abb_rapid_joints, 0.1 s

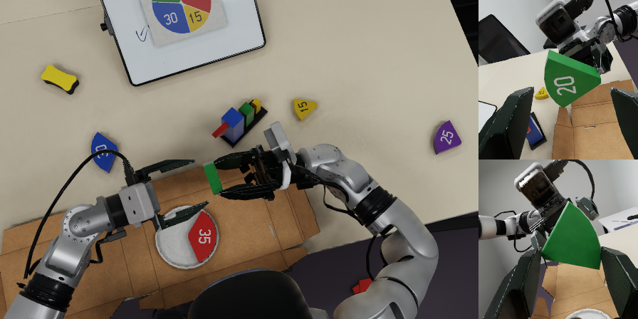R joints -33 -49 28 2 75 12 60, 269 -19 194, 5 97 25, 94 4 -34, 49. L joints -48 63 -42 -10 -55 -8 -45, 268 21 208, 10 -99 -9, -96 -7 -28, 61. Camera 63 10 929, 29 -8 -95, -27 -96 0
T_ROB_R: MoveAbsJ [-33.4,-49.2,27.9,1.9,75.3,12.0,59.9], vmax, fine, tool0;
T_ROB_R: g_MoveTo 49.3;
T_ROB_L: MoveAbsJ [-47.8,63.4,-42.4,-9.7,-55.3,-8.3,-45.3], vmax, fine, tool0;
T_ROB_L: g_MoveTo 60.7;

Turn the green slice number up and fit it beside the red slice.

T_ROB_R: g_MoveTo 38.2;
T_ROB_L: MoveAbsJ [-48.8,61.8,-43.3,-10.4,-54.2,-7.0,-43.4], vmax, fine, tool0;
T_ROB_L: g_MoveTo 61.1;
